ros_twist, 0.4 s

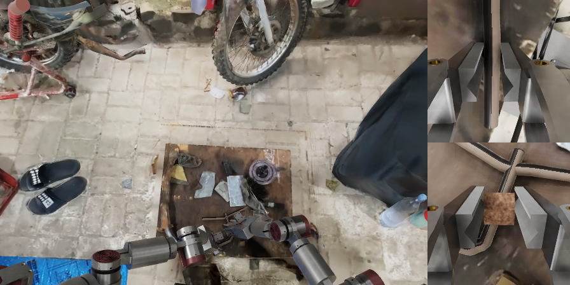R 379 -39 32, 24 40 -89, 63 -76 -17, 27. L 302 3 18, 8 -27 -96, -90 -42 5, 15. Camera 48 2 1450, 43 3 -90, 6 -100 0

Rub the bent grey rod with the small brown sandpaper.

right_twist: {linear: {x: 0.007, y: 0.000, z: -0.011}, angular: {x: 0.00, y: 0.00, z: 0.00}}
right_gripper: {position: 0.023}
left_twist: {linear: {x: 0.000, y: 0.000, z: 0.000}, angular: {x: 0.00, y: 0.00, z: 0.00}}
left_gripper: {position: 0.000}
